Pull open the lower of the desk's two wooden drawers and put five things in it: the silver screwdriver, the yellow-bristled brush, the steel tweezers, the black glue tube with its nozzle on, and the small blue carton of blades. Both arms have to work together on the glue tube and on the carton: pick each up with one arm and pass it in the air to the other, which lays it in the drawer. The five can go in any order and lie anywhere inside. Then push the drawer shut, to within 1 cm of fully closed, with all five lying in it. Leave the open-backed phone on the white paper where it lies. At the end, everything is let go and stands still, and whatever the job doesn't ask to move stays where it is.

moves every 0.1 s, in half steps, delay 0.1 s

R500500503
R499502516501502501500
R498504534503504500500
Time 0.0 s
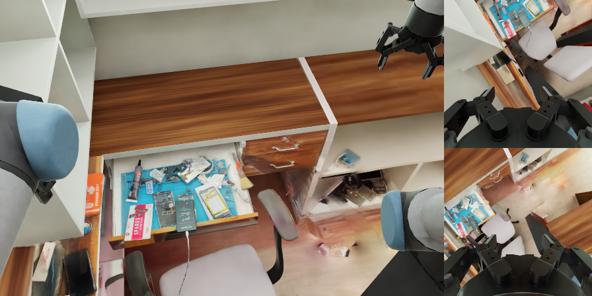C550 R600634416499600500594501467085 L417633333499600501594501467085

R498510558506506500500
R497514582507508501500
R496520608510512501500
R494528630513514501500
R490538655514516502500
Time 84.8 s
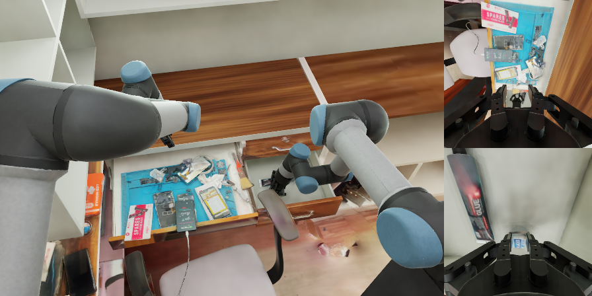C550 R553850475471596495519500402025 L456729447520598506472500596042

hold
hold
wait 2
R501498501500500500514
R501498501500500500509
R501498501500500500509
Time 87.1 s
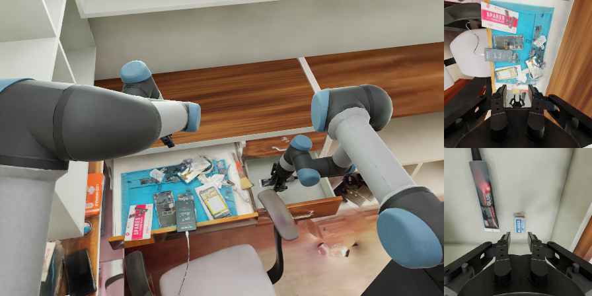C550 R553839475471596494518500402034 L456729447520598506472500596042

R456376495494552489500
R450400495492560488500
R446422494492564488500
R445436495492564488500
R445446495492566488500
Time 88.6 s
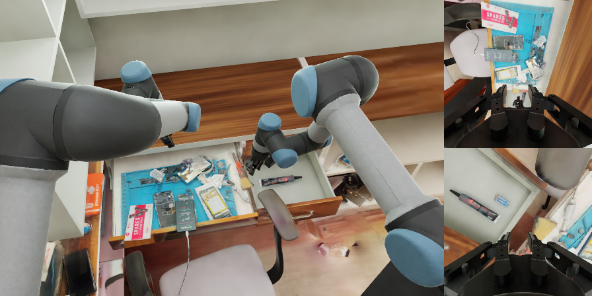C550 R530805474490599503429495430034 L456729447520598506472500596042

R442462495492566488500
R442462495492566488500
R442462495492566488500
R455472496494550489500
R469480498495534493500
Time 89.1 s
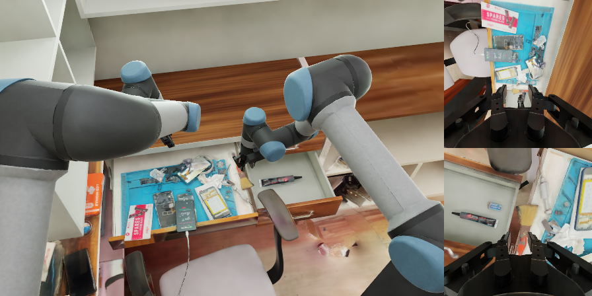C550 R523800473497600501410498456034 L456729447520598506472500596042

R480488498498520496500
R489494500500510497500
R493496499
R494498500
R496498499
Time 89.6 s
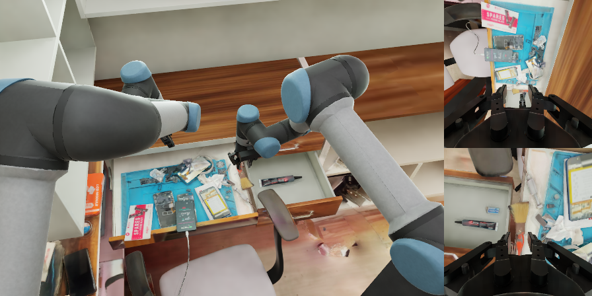C550 R519798473500600500405500470034 L456729447520598506472500596042

hold
hold
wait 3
R500512500
R500522500
R500532500
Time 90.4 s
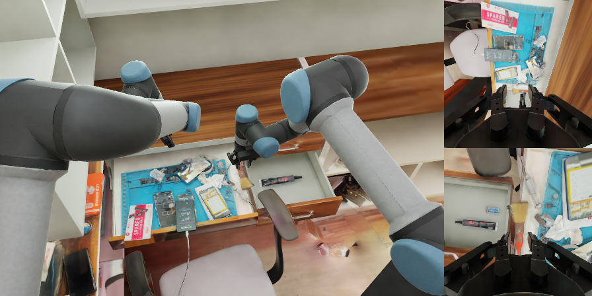C550 R519798473500600500405500470034 L456729447520598506472500596042

R501540499
R501542496
R503542494
R503538494
R503536494
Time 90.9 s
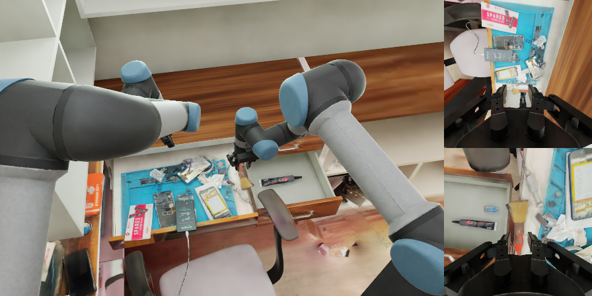C550 R518802474500600501405500470034 L456729447520598506472500596042

R503534494
R501532493
R503530491
R503530491
R504528493
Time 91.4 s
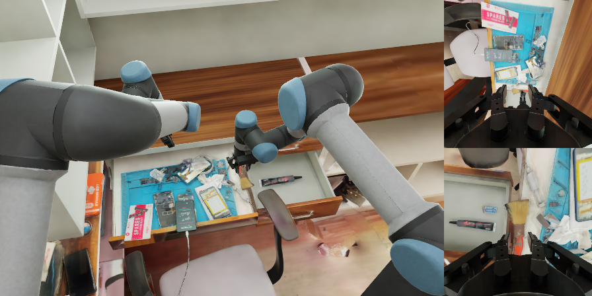C550 R518805474500600501405500470034 L456729447520598506472500596042

R504526493
R503524494
R503524494
R503522494
R504522493
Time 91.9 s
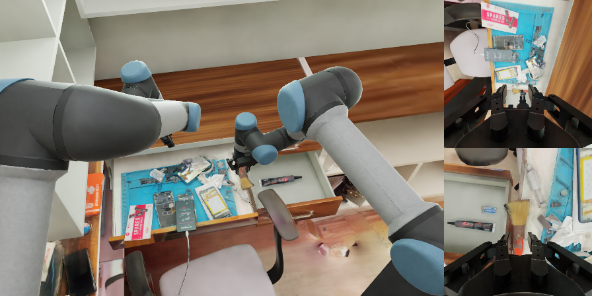C550 R518807474500600501405500470034 L456729447520598506472500596042

R504520493
R503520491
R503520491
R504520493
R503518494
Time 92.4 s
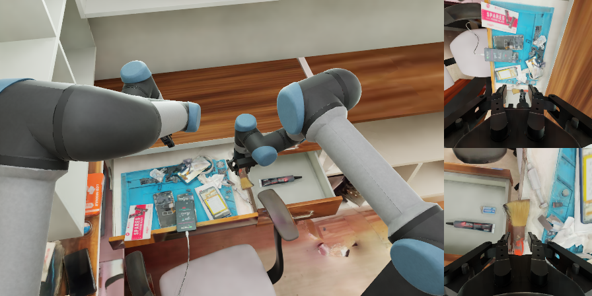C550 R518809474500600501405500470034 L456729447520598506472500596042

R503518494
R503518494
R504518493
R504520493
R504518493
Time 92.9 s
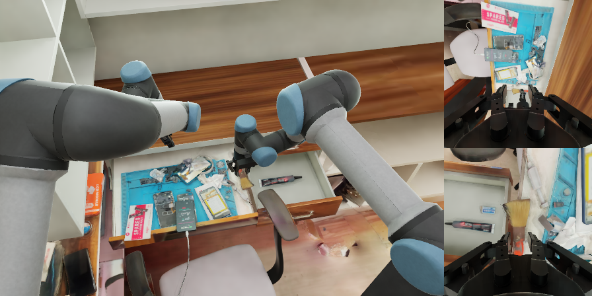C550 R518810474500600501405500470034 L456729447520598506472500596042

R504516493
R504514493
R504512493
R503510494
R501508496
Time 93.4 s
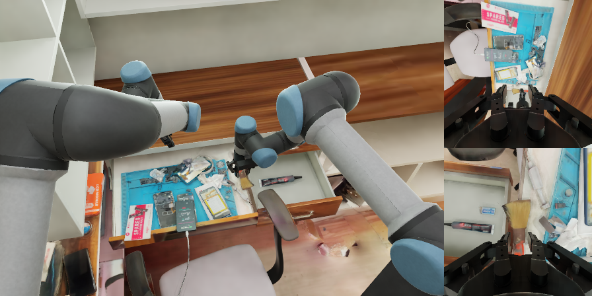C550 R518811473500600500405500470034 L456729447520598506472500596042

R500504497
hold
hold
hold
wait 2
R500498500500500500466
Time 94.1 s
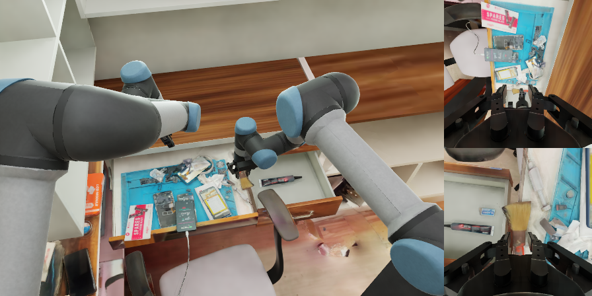C550 R519812473500600500405500470034 L456729447520598506472500596042

R500498500500500500466
R500498500500500500466
hold
R500498500500500500476
R500498500500500500476
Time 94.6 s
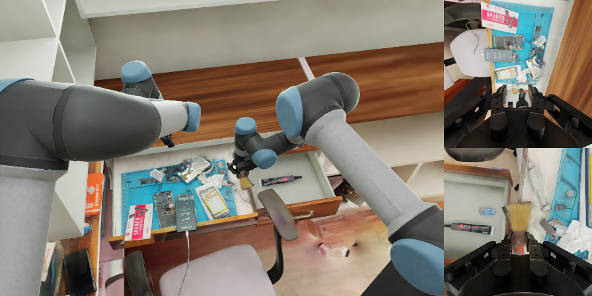C550 R519812473500600500405500470023 L456729447520598506472500596042

R500498500500500500476
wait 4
R509460503500494500490
R517420502500490500490
R543404501500476500490
R565402503500464500490
R585410502500454500490
R598418503500448500490
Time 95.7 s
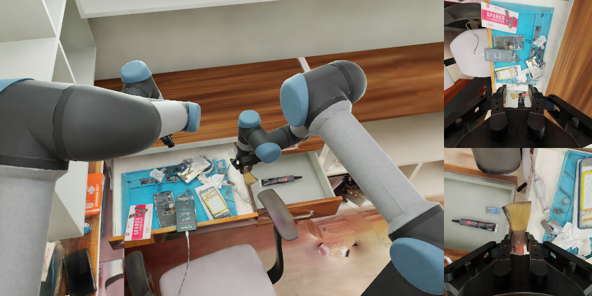C550 R523802472500600500408500462023 L456729447520598506472500596042

R578440504500458500490
R555460502500470500490
R533478503501482501490
R517488502501492501490
R510494504
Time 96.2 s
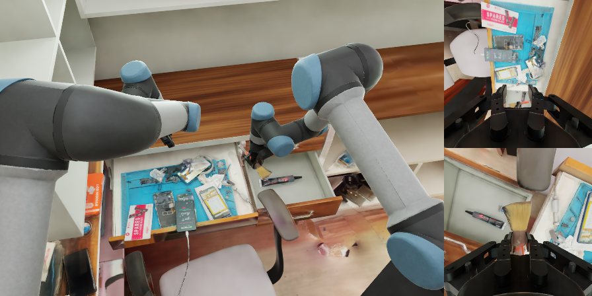C550 R533794472500600500417500445023 L456729447520598506472500596042

R504496504
R503498506
hold
hold
hold
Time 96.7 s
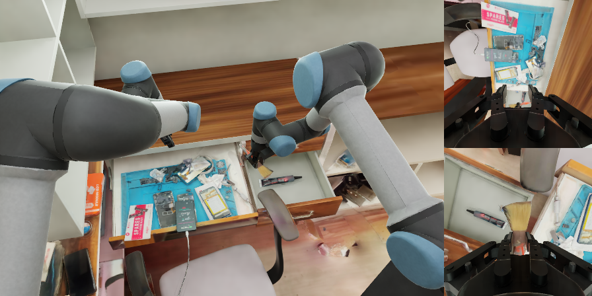C550 R534793473500600500417500444023 L456729447520598506472500596042

hold
R500504500500498500490
R507510504500494500490
R517522511499488499490
R530538517499480499490
R545554522499472499490
R559570528499466499490
R572584531499458499490
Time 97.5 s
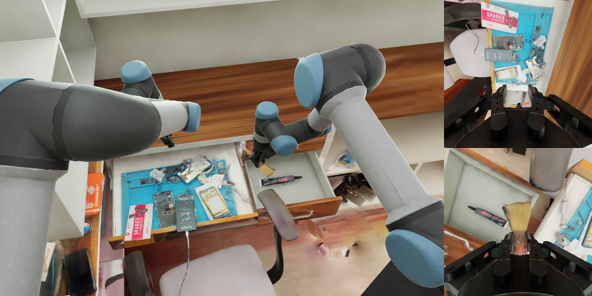C550 R536796475500600500422500438023 L456729447520598506472500596042

R585596535499452499490
R598604536499446499490
R605612534500442500490
R613620531500438500490
R618624525500434500490
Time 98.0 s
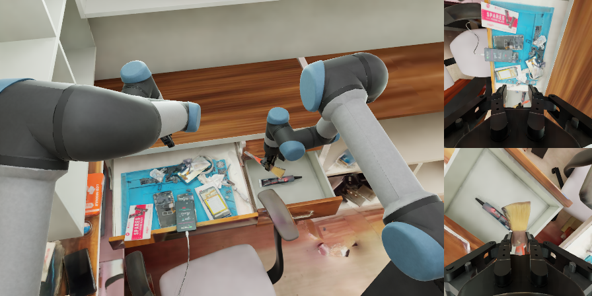C550 R549809481500600500440500420024 L456729447520598506472500596042

R622628521499432499490
R624630514499432499490
R623628508499432499490
R622626501499434499490
R617622494499436499490
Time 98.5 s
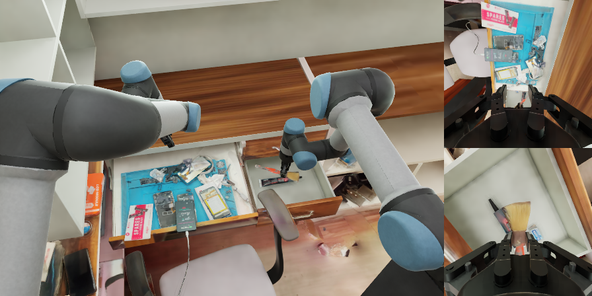C550 R567827486500600500471500404024 L456729447520598506472500596042

R611616489499438499490
R603608483499442499490
R594598481499448499490
R583588479499454499490
R570574478499460499490
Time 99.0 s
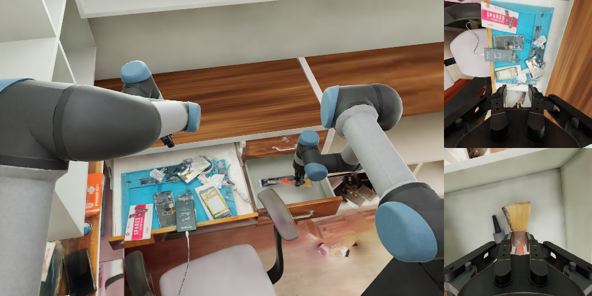C550 R583843485500600500502500400024 L456729447520598506472500596042

R557562479500468500490
R542546481500476500490
R528532485500484500490
R515522487497492500490
R508514488
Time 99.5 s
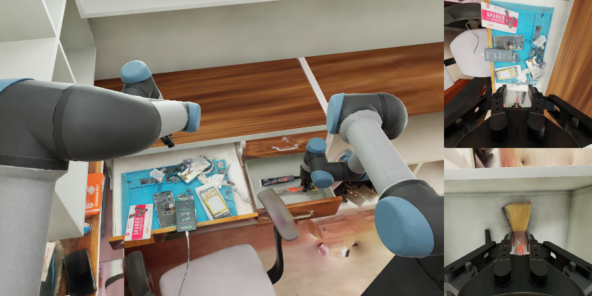C550 R590850484500600501517501402023 L456729447520598506472500596042

R504510490
R502510489
R501508490
R500506492
R500504494
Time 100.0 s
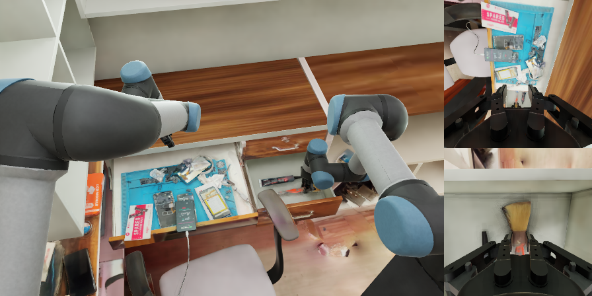C550 R592852483500600500519500402023 L456729447520598506472500596042

hold
hold
hold
hold
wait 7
R499498501503500500514
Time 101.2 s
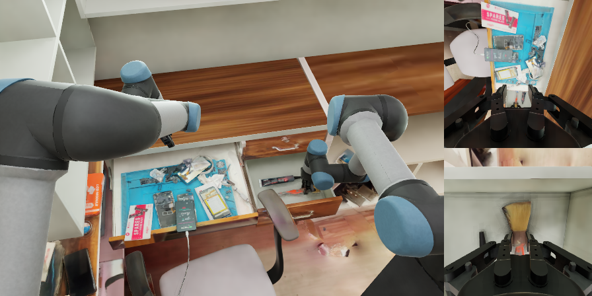C550 R592852482500600499519499402023 L456729447520598506472500596042

R499498501501500499509
R499498501500500500509
R500498500500500500509
R500500500500500500509
hold
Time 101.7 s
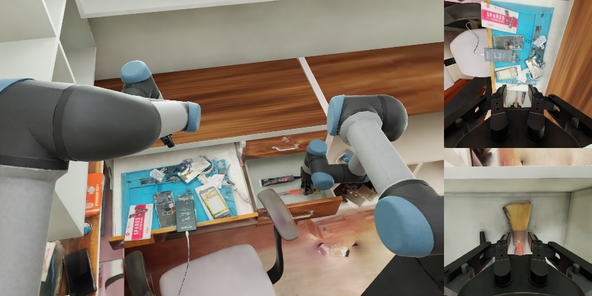C550 R591852482500600500519500402034 L456729447520598506472500596042

hold
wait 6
R497454500500500500495
R496408499500502500495
R477372490500508500495
R461348480500516500490
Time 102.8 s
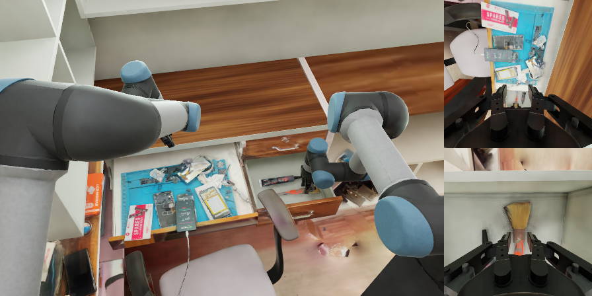C550 R591848482500600500518500402031 L456729447520598506472500596042

R431350466500528500500
R408358453500538500500
R386372441500548500500
R373382434500554500504
R399414447500542500505
